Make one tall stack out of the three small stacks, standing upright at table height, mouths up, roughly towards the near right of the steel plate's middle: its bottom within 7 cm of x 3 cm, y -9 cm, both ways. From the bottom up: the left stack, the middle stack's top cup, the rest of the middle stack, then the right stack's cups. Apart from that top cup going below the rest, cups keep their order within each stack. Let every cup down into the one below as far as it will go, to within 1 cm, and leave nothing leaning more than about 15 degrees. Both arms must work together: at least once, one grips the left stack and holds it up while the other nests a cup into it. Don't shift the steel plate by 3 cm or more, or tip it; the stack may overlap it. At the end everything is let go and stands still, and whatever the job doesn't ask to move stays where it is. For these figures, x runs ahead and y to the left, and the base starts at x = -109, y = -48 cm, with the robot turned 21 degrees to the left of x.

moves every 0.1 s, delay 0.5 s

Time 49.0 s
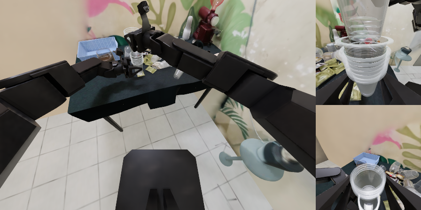C559 R471552368423509564564502577068e578551304 L478590367595507531531500405053e409549292

R499513498
R499512498
R499512498
R499512498
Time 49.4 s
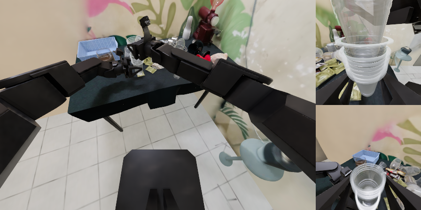C559 R472560369424509564564502577068e577554303 L478590367595507531531500405053e409549292

R499511498
R499508499e497508496
R499505499e498507497
R500504499
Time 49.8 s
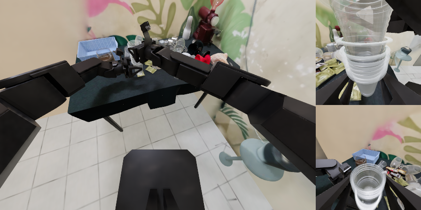C559 R472564368424509564564502577068e577556302 L478590367595507531531500405053e409549292

R500501500
hold
hold
hold
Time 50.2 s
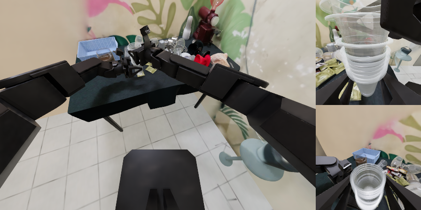C559 R471567368423510563564501577068e577557302 L478590367595507531531500405053e409549292

hold
hold
hold
hold
hold
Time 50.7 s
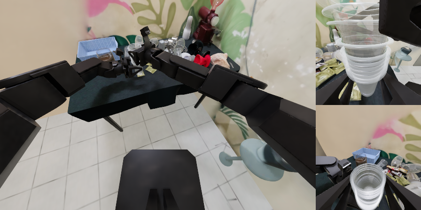C559 R471567368423510564564502577068e576558301 L478590367595507531531500405053e409549292

R500499500500500500527
R500499500500500500527
R500499500500500500518
hold
hold
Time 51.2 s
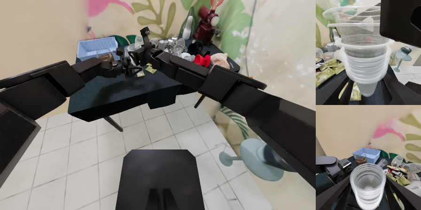C559 R471567368423510564564502577068e576558301 L478590367595507531531500405053e409549292

hold
hold
R510497491500500499500
R520495483500500498500
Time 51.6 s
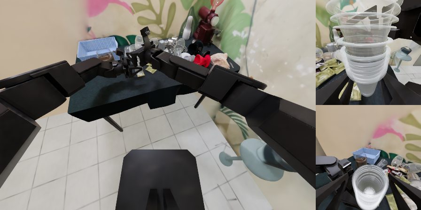C559 R471567368423510564564502577093e576558301 L478590367595507531531500405053e409549292

R529493475499500496506
R535494476497501493506
R523492481499500496500
R520491485498503496500
R526496488494508493500
R530495489495511493500e516501492
